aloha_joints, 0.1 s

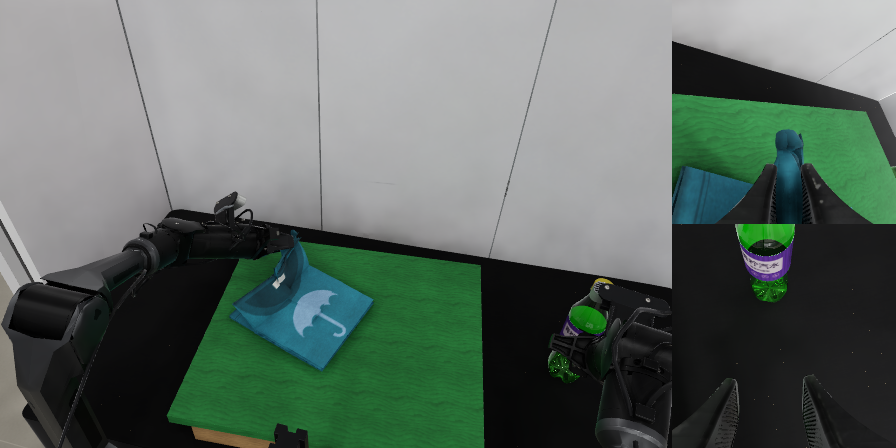R joints -16 53 -60 0 67 0, 221 -364 257, 55 -15 -82, -27 -96 0, 35. L joints -5 93 -64 -80 39 52, 430 142 202, 60 -66 -44, -27 -69 67, 12. Camera -265 -93 877, 74 15 -66, 19 -98 0
[-0.081, 1.620, -1.113, -1.391, 0.677, 0.912, 0.12, -0.279, 0.920, -1.050, -0.006, 1.165, 0.002, 0.35]

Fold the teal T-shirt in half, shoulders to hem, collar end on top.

[-0.042, 1.650, -1.089, -1.516, 0.735, 1.026, 0.00, -0.279, 0.920, -1.050, -0.006, 1.165, 0.002, 0.36]
